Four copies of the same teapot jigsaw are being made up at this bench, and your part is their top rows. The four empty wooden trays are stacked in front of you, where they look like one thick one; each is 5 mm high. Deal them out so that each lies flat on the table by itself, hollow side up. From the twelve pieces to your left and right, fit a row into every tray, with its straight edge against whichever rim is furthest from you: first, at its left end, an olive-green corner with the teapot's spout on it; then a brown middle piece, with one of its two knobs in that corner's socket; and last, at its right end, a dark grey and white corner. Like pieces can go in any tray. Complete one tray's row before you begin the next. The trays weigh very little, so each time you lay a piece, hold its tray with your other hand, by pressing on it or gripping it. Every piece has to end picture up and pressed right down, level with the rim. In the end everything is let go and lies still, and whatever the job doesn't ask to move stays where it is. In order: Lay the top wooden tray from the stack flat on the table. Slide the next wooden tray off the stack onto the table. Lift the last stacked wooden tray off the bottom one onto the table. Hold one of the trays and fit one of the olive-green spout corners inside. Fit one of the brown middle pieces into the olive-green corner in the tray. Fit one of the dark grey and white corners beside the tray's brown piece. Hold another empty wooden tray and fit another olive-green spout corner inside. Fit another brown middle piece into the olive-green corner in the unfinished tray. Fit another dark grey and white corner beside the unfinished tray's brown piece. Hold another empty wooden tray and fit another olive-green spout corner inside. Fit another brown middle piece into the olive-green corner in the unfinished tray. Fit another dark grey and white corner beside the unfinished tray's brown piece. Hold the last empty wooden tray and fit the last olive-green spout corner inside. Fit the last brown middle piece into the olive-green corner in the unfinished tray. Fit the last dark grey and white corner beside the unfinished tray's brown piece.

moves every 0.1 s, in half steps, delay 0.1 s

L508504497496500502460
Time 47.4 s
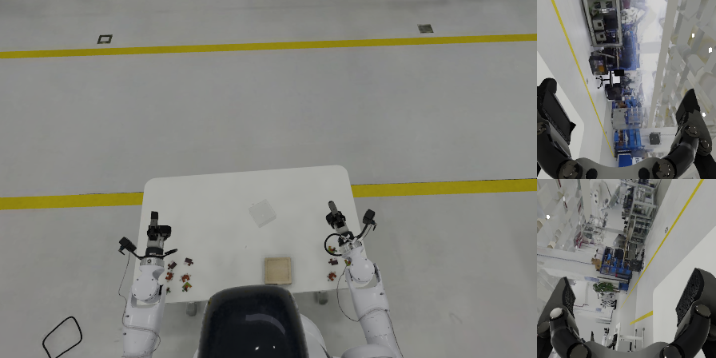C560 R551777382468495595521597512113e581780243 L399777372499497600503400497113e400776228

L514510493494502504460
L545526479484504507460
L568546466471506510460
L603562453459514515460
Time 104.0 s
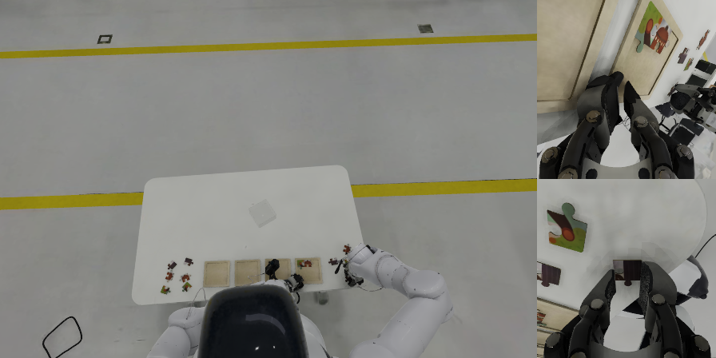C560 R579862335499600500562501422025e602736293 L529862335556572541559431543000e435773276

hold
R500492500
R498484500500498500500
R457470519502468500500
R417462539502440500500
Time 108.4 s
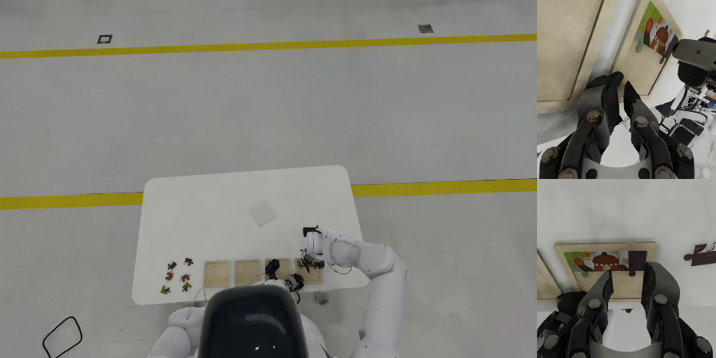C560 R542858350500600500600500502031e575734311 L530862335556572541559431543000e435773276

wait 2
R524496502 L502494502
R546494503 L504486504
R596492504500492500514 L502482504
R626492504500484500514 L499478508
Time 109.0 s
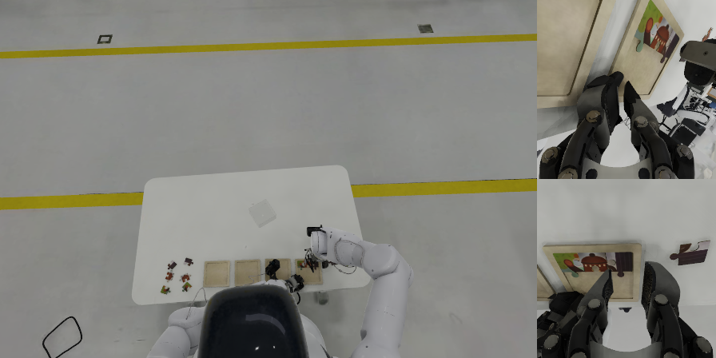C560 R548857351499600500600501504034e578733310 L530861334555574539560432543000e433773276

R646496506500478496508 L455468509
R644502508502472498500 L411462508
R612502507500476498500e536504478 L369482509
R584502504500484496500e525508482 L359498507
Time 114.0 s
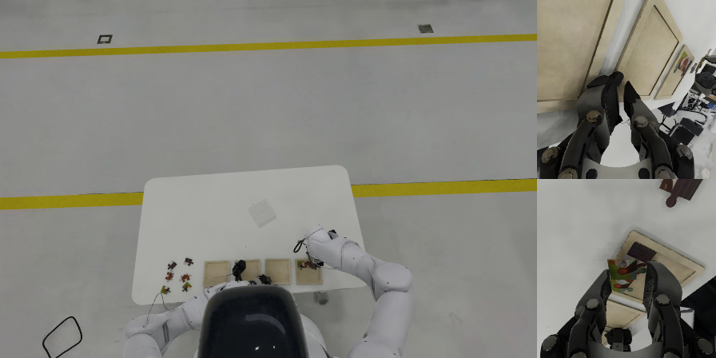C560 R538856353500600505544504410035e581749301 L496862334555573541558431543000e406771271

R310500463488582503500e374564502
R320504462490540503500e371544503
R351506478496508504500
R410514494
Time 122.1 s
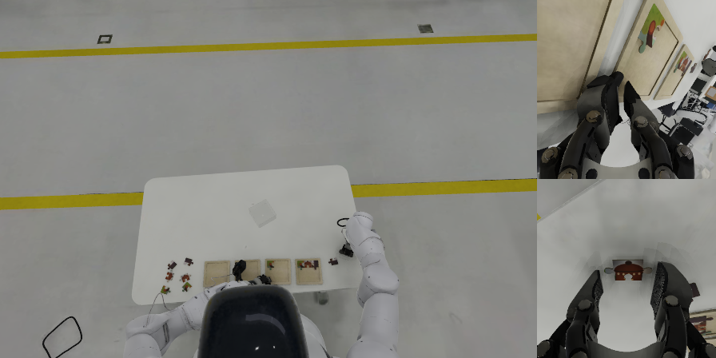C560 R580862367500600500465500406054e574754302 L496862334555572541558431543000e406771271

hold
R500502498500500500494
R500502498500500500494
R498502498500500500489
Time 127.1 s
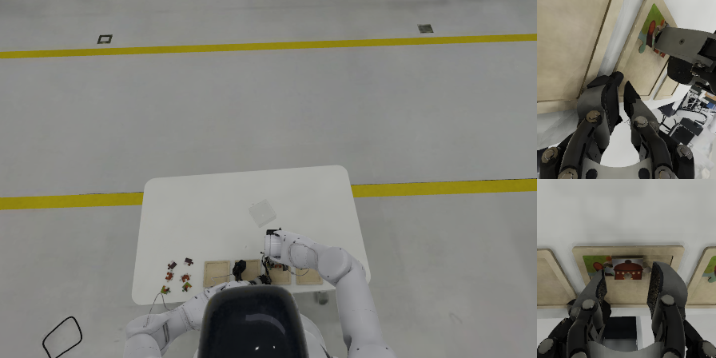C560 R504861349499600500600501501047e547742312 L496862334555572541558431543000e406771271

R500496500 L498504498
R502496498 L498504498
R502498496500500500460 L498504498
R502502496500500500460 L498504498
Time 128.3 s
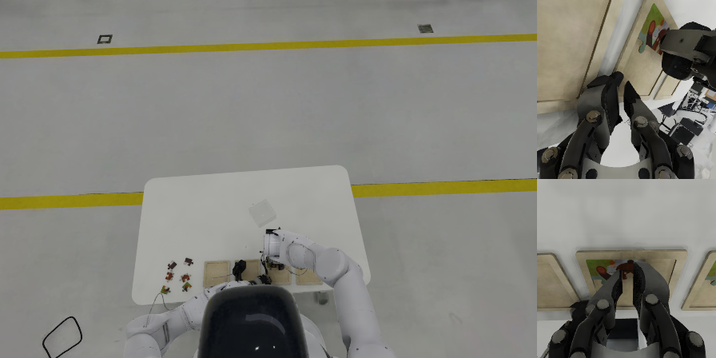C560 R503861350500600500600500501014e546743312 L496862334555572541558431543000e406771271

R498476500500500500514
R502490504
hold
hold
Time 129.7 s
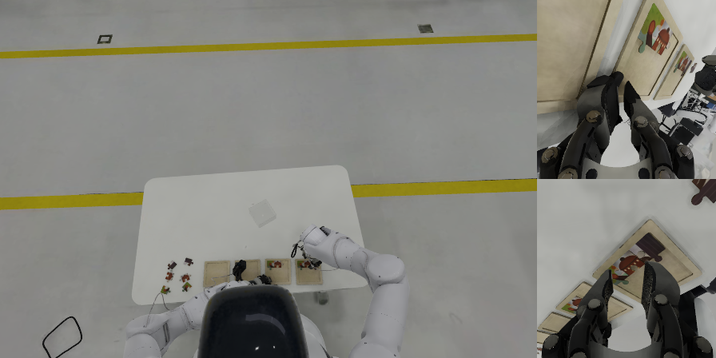C560 R541856352500600501565501424032e581743305 L496862334555572541558431543000e406771271

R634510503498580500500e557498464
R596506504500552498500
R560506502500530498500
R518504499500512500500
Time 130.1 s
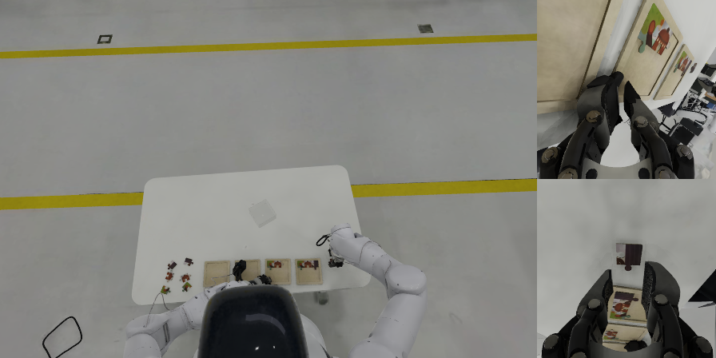C560 R564857353500600500523500403032e591744298 L496862334555572541558431543000e406771271

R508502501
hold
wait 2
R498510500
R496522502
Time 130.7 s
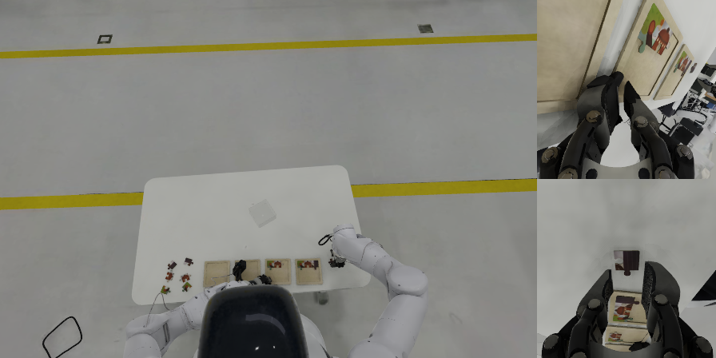C560 R565858353500600501519500402032e592744298 L496862334555572541558431543000e406771271

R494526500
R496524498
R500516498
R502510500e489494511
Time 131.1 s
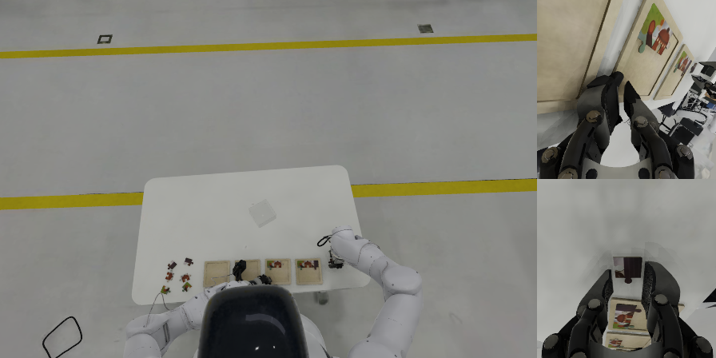C560 R564862353500600501519501402032e589746298 L496862334555572541558431543000e406771271

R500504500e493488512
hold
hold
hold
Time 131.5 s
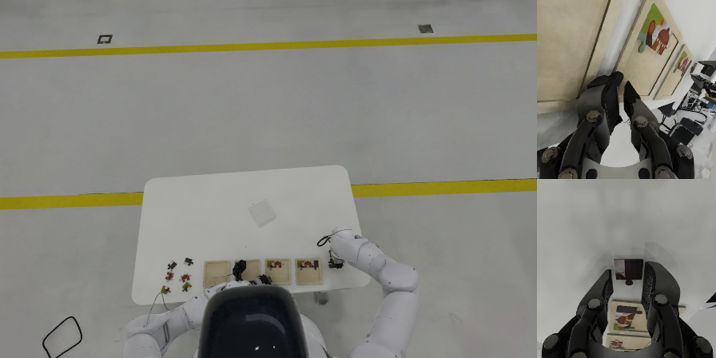C560 R564862353500600501519501402032e588745300 L496862334555572541558431543000e406771271

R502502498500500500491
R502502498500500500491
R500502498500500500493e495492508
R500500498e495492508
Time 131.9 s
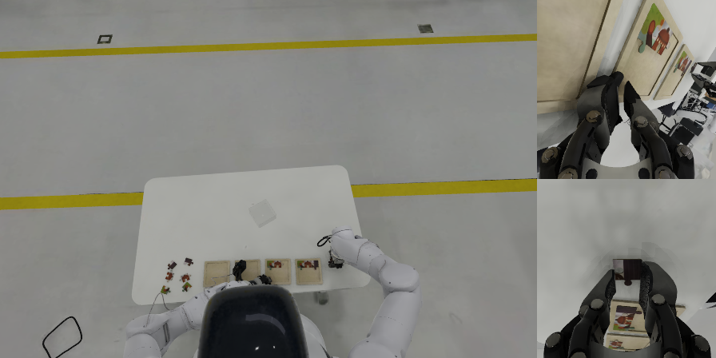C560 R564862353500600501519501402025e588745300 L496862334555572541558431543000e406771271

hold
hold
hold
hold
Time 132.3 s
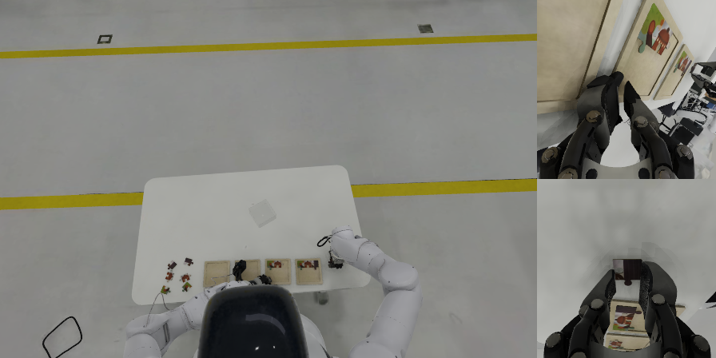C560 R564862353500600501519501402025e588744300 L496862334555572541558431543000e406771271

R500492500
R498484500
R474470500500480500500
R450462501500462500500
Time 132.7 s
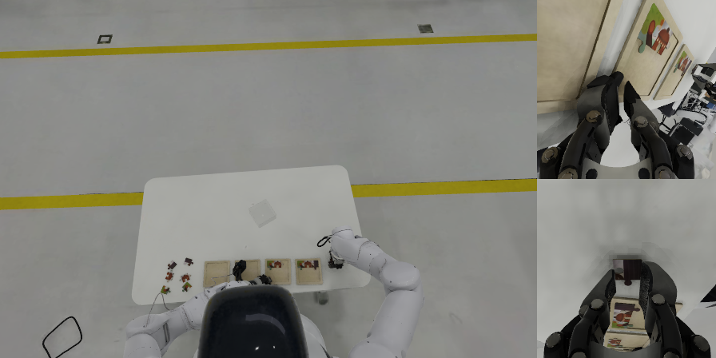C560 R564860352501600500522500402025e588743301 L496862334555572541558431543000e406771271

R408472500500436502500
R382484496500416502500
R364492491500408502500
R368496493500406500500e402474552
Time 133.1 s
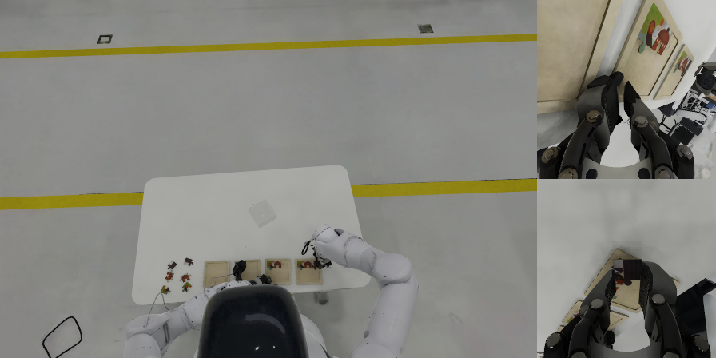C560 R545856351500600500566500425025e581739306 L496862334555572541558431543000e406771271

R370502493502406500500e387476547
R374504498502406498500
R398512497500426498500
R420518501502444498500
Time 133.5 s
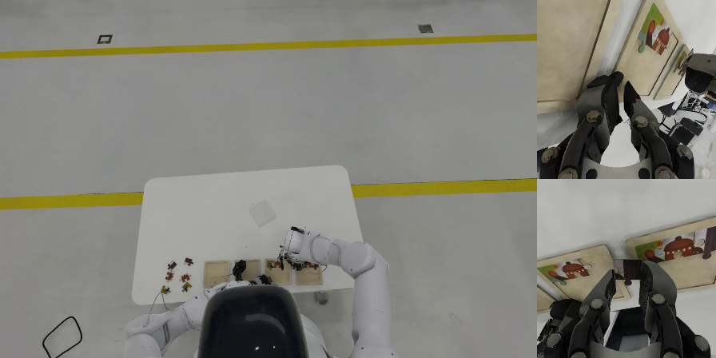C560 R519857349499600499598501481025e561736314 L496862334555572541558431543000e406771271

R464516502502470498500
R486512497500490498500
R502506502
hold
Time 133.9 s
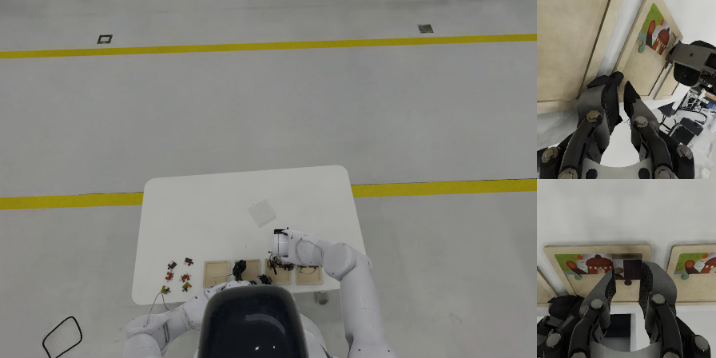C560 R511860349500600500600500500025e551738314 L496862334555572541558431543000e406771271

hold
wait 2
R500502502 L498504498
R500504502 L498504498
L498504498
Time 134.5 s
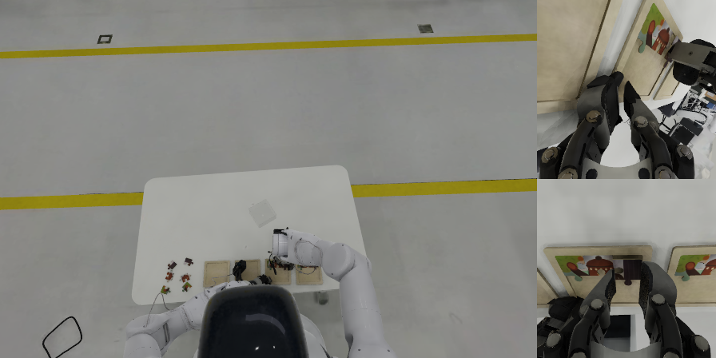C560 R511860350500600500600500500025e550738314 L496862334555572541558431543000e406771271

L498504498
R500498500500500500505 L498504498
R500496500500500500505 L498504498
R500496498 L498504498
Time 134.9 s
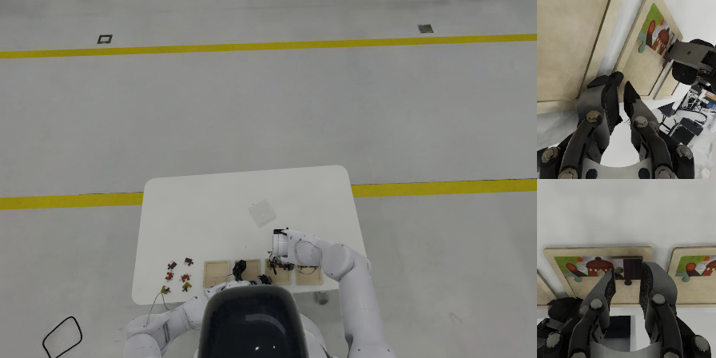C560 R511860349500600500600500500027e550738314 L496862334555572541558431543000e406771271

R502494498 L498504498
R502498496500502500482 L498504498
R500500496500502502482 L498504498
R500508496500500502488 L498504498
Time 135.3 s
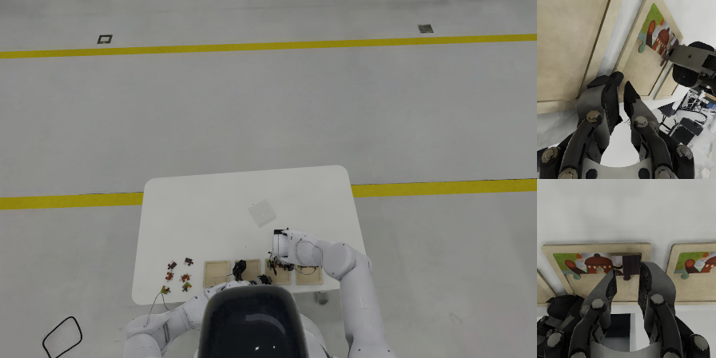C560 R511860349500600500600500500018e551738314 L496862334555572541558431543000e406771271

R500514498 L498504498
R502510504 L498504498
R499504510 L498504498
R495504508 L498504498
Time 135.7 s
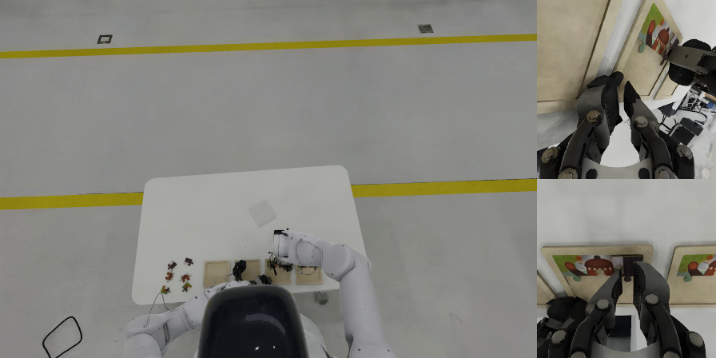C560 R511861349499600499600501500011e551739314 L496862334555572541558431543000e406771271

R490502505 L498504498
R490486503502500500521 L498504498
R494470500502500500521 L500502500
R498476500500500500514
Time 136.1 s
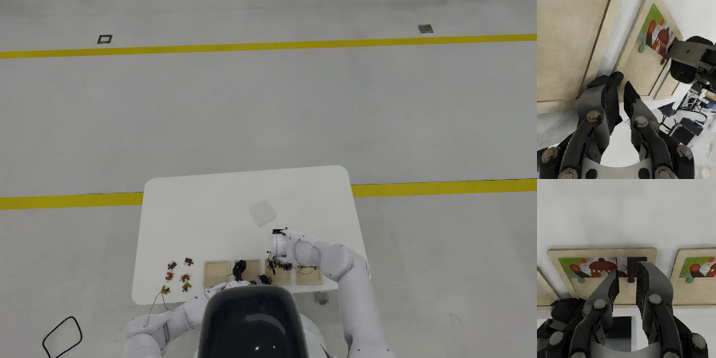C560 R510860349500600500600500500024e549738314 L496862334555572541558431543000e406771271

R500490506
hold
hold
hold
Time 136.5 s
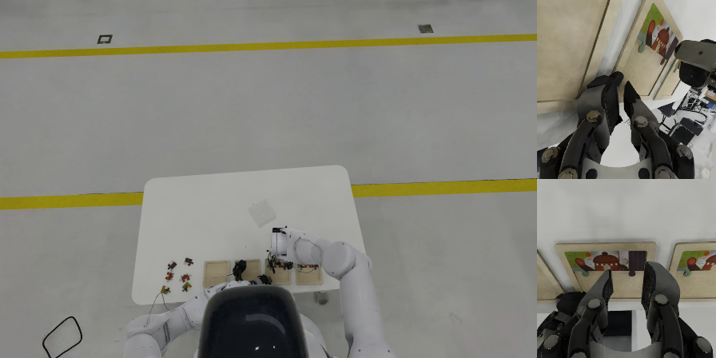C560 R510858350500600500600500500031e550736315 L496862334555572541558431543000e406771271

hold
L500494502
L502486504
L502482506
L501478510
R483498489501510514500 L491470511500496500523
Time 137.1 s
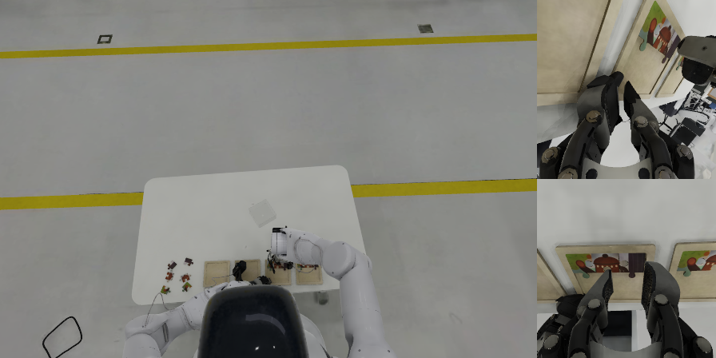C560 R510858350500600500600500500031e552736315 L496861333554574540560433544000e405771271

R465494478502520526500 L479466511498494502523
R437494456505538546469 L447472509496490506525
R412494442510550565469 L421480507493486510511
R409504428513552569481 L388486503489482515509
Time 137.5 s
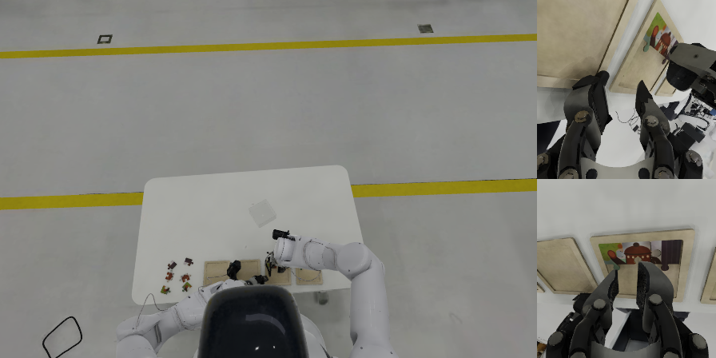C560 R498856346474596509595527482010e562740312 L488858332549578539560437550028e399768269

R413512428520554567500 L370488497487478517505
R436514436515540549500e537590432 L360490499485476519500
R460516445510526529500e514570445 L358490497483476517500
R479506479505516514500 L358488501483476517500e450470467
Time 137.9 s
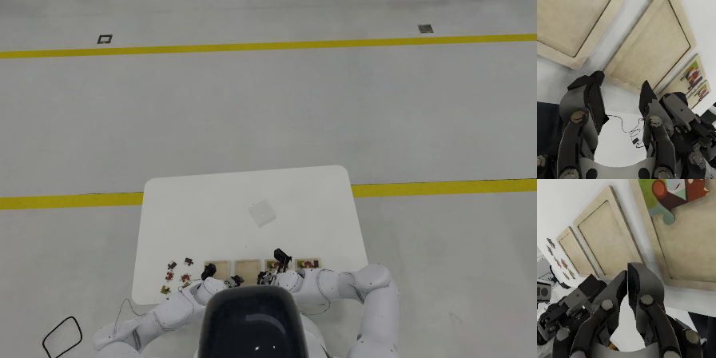C560 R483857335444575535566566463000e574754302 L461858329532589534559453566034e387762264

R493506486 L356490498481476517500e456468471
L360490497479476515500
L356490498481478515500
L353490504481476515500
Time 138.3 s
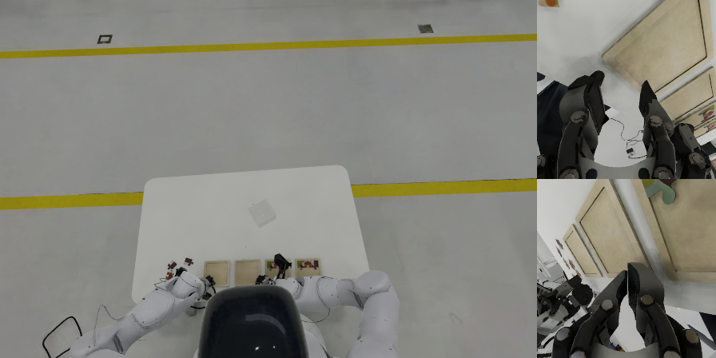C560 R481858333443573538561568460000e574758298 L431858325516596522552473581034e378756259

L352490502479476515500
L361490505481478511500
L367492505481478511500
L393496507485482509500
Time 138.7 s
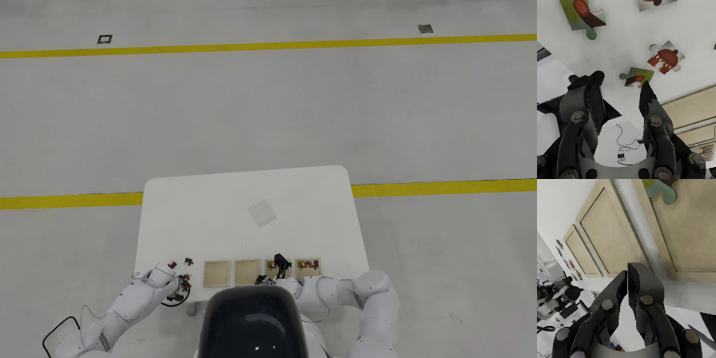C560 R481858333443573538561568460000e574758298 L402858322504600506540493592034e373749259

L419500509490486505500e496476528
L455498509496492504500e496478526
L471494514500496504500
L493494516
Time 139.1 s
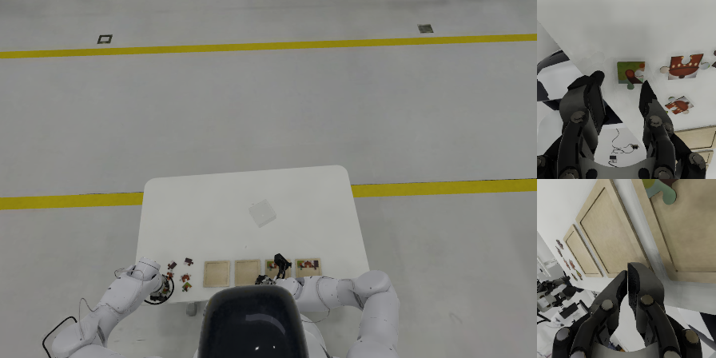C560 R481858333443573538561568460000e574758298 L387859321500600497531502595034e372746262

L501494512
L507494513
L505494512
L505494512
L505494512
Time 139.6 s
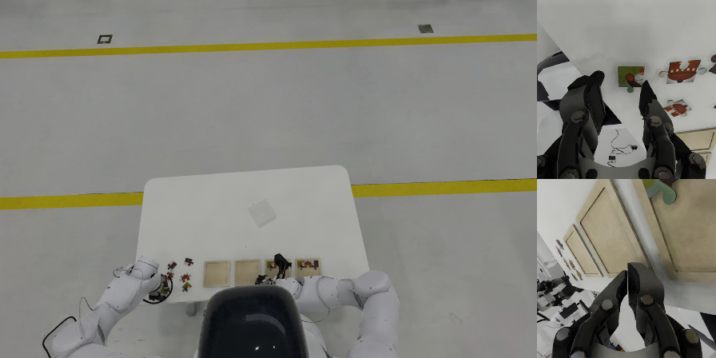C560 R481858333443573538561568460000e574758298 L386859322500600497531503595034e372745263

L505496508
L504498506
L502498504
hold
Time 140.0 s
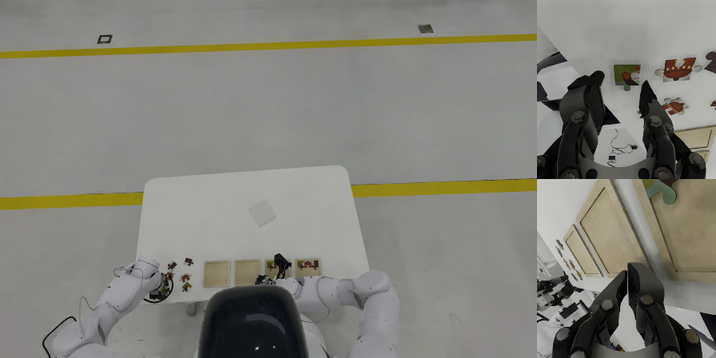C560 R481858333443573538561568460000e574758298 L387858322500600498531502595034e373745263

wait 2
R500506498 L504510502
R502514498 L510520503
R502518498 L508526499
R502518498 L504526494
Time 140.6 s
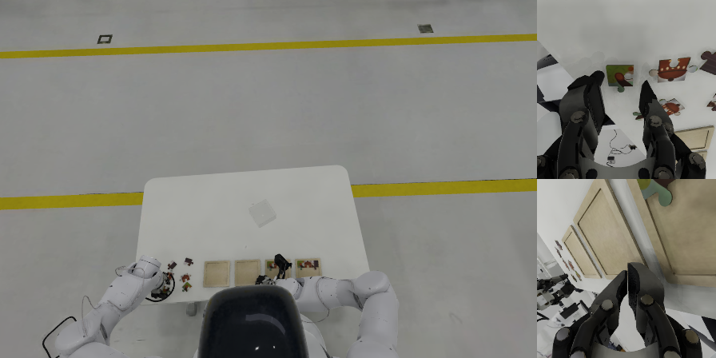C560 R481859333443573538561569460000e574759298 L388860324500600499531501595034e374746264

R500512496 L501518492e505494516
R500506498 L500512494e501488516
R500504498 L494504498
R500504498 L496504496
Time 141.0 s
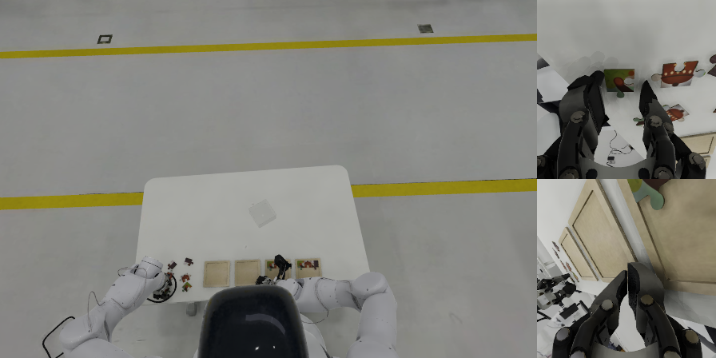C560 R481861333443573538561569460000e573760298 L389863324501600499531501595034e375746267

R502504498 L496504496
R502502496 L496504496
R502502496 L498504494
R502502496 L498504494
R502502496 L498504494
R502502498 L498504494
L498502494
L498502494
L498504496
L498504496
L498502496
L498502496500500500493
L498502496500500500492
L498502496500500500488
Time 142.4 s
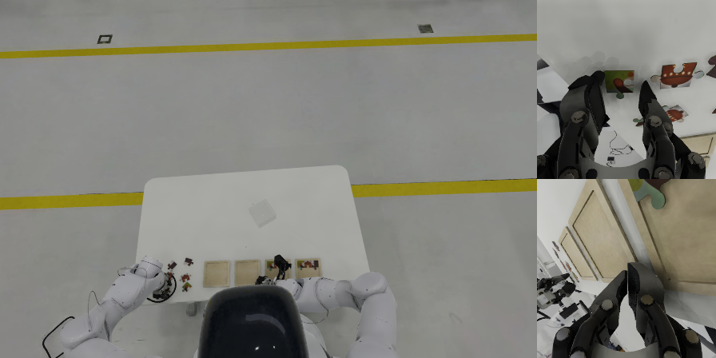C560 R481861333443573538561569460000e573760298 L389863324500600499531501595031e375746267

L500502496500500500492
L502502496500500500495e499490510
Le499490510
hold
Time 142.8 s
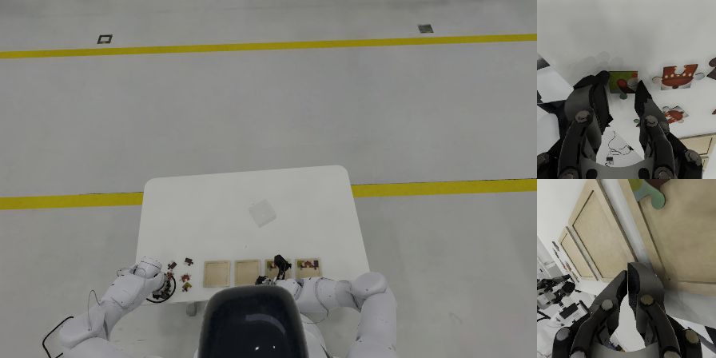C560 R481861333443573538561569460000e573760298 L388863324500600499530501595024e374745267

hold
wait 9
L502492498
L502484498
L520472505498508500500
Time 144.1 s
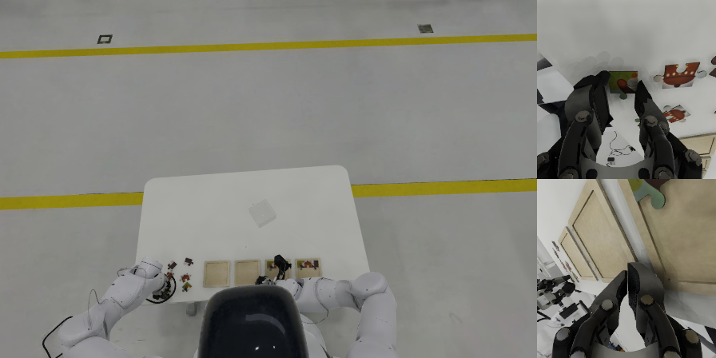C560 R481861333443573538561569460000e573760298 L389862323500600499531501595024e374744268

L537460516500516500500
L578470533502534498500e511482539
L604484539502548500500e530488560
L633488547502558498500
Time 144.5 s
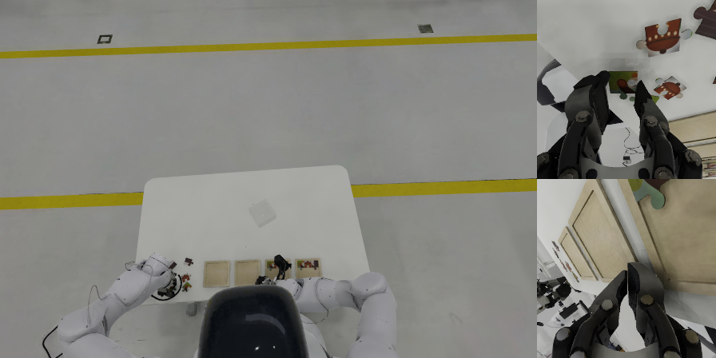C560 R481861333443573538561569460000e573760298 L398858325499600498547502588024e375742272

L641490547500560498500
L643494548500562500500
L639494549502562500500
L641494549502562498500
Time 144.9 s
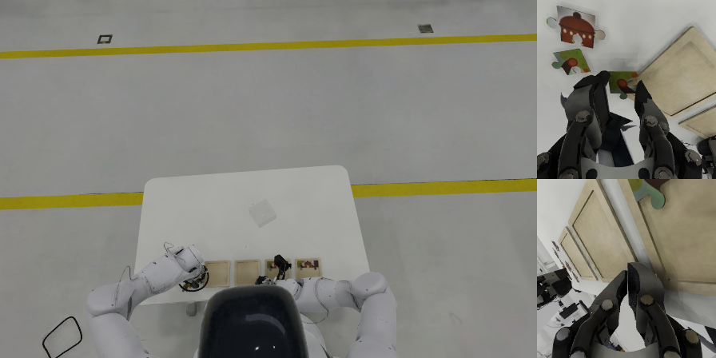C560 R481861333443573538561569460000e573760298 L426857334499600498580502560024e389742287

L639494549502560500500
L631498547502558502500
L625504544502556500500e633494549
L592512536502540502500
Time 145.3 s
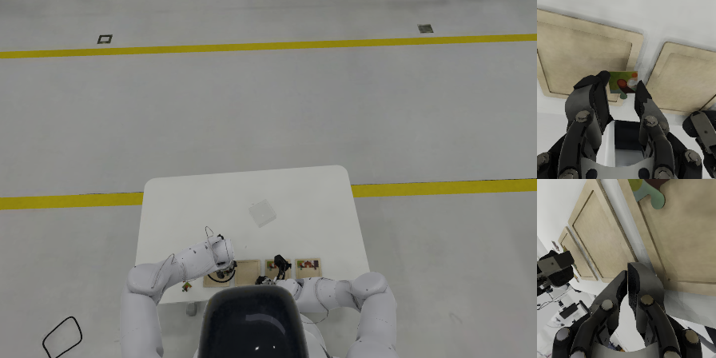C560 R481861333443573538561569460000e573760298 L453858342500600498598500521024e410742300

L558516528502526504500
L527514514502512502500
L510510503
hold
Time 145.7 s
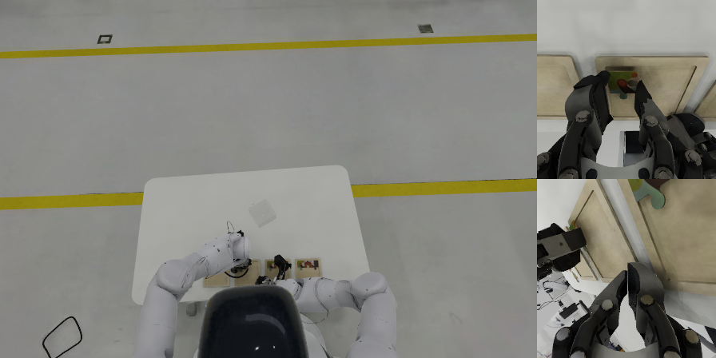C560 R481861333443573538561569460000e573760298 L464861346499600500600501504023e426743303

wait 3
R500502498 L500498502
R502502498 L498498502
hold
hold
L498498502500500500505
L498496502498500500505
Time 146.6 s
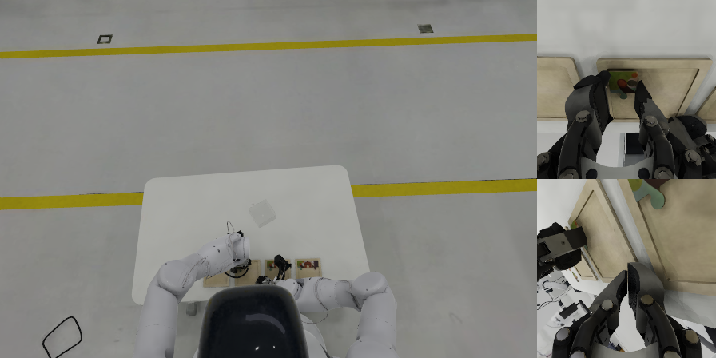C560 R481861333443573538561569461000e573760298 L464861346498600500600502505024e426744303

L500496502
L500496504
L500500502500500500483
L500502502500500500483
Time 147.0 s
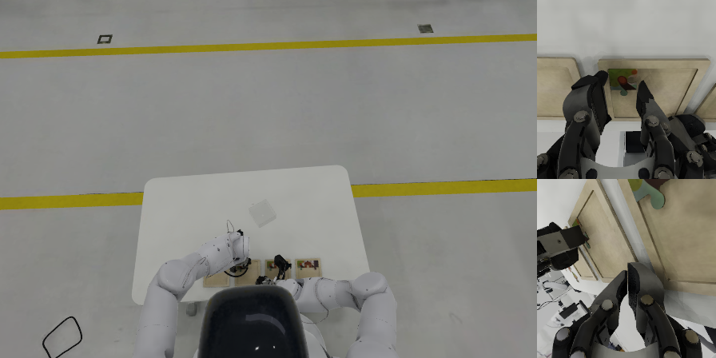C560 R481861333443573538561569461000e573760298 L464860347499600499600502505025e426743303

L500508500500500500489
L500516496
L494512494
L488506495
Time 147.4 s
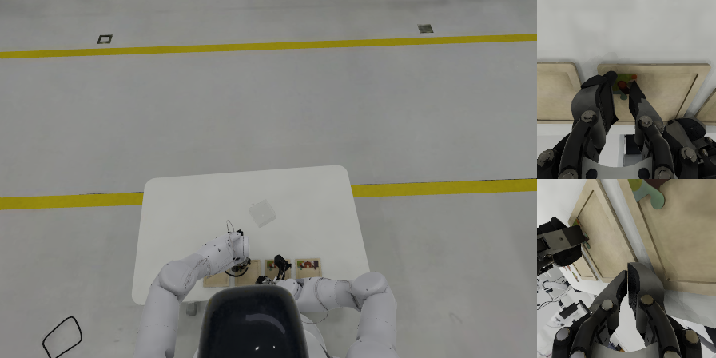C560 R481861333443573538561569461000e573760298 L464861347499600499600501505011e427744303

L488504501
L489502507
L491486507500500502521
R500500500 L496472502500500500521
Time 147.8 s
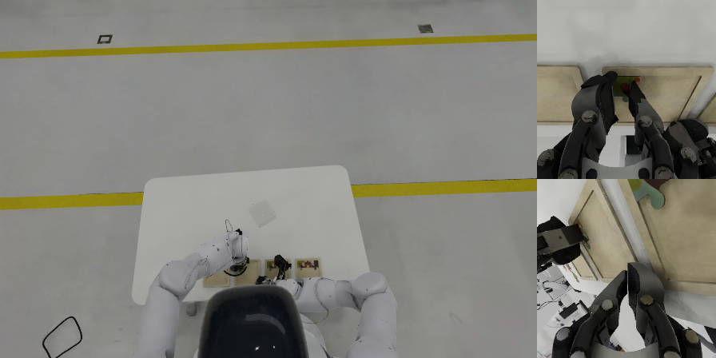C560 R481861333443573538561569461000e573760298 L462861348499600499600501505014e427744303

L500478500500500500513
L500490502
hold
hold
